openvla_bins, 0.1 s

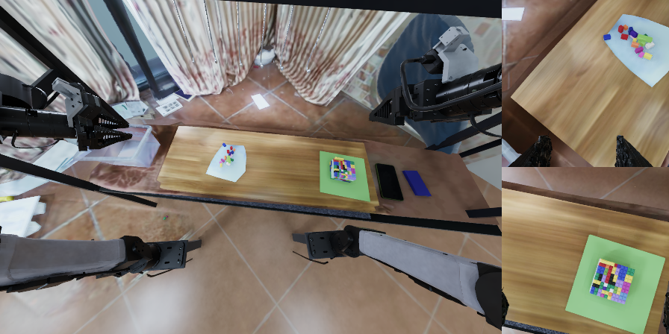R 328 -120 322, -7 -8 99, 100 -7 6, 94. L -357 -103 397, 62 -10 78, 49 83 -28, 41. Camera 550, 2 -41 -91

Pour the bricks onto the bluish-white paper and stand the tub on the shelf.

128 128 128 128 128 128 255 129 128 129 128 128 128 111
